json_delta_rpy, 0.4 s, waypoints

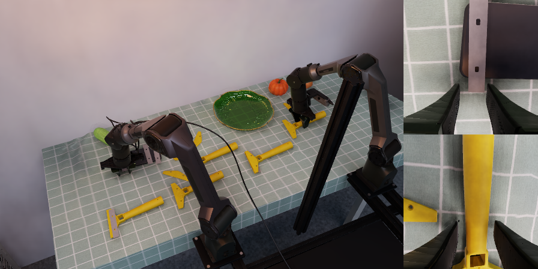R 332 -248 18, -13 -20 -97, -99 -6 14, 39. L 390 470 17, 20 1 -98, -10 -99 -4, 29. Camera -459 557 1016, 64 -29 -71, -42 -91 0

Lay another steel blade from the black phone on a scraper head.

{"right": {"position": {"x": 0.6, "y": 0.4, "z": 7.6}, "rotation": {"roll": -0.1, "pitch": -0.4, "yaw": 0.8}, "grip": 0.41}, "left": {"position": {"x": -3.0, "y": -3.0, "z": -2.9}, "rotation": {"roll": -0.6, "pitch": 0.3, "yaw": -0.1}, "grip": 0.16}}
